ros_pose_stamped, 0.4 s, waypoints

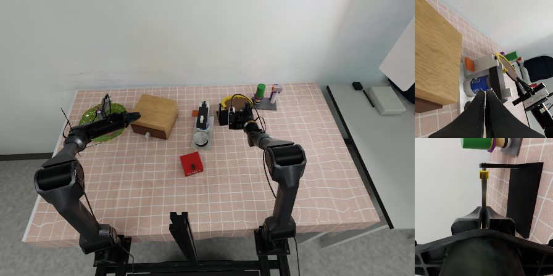R 531 -250 131, 94 5 -34, -34 -5 -94, 6. L 456 206 214, 59 -75 -30, -20 -49 85, 0. Camera -158 -44 950, 55 -3 -83, -6 -100 0
right_pose: {position: {x: 0.5312, y: -0.2500, z: 0.1312}, orientation: {x: -0.603, y: 0.555, z: -0.400, w: 0.410}}
right_gripper: {position: 0.0059}
left_pose: {position: {x: 0.4561, y: 0.2064, z: 0.2137}, orientation: {x: 0.801, y: 0.076, z: 0.319, w: 0.501}}
left_gripper: {position: 0.0000}

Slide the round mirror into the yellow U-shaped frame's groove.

right_pose: {position: {x: 0.5398, y: -0.2488, z: 0.1283}, orientation: {x: -0.602, y: 0.555, z: -0.400, w: 0.411}}
right_gripper: {position: 0.0000}
left_pose: {position: {x: 0.4563, y: 0.2065, z: 0.2135}, orientation: {x: 0.802, y: 0.077, z: 0.319, w: 0.500}}
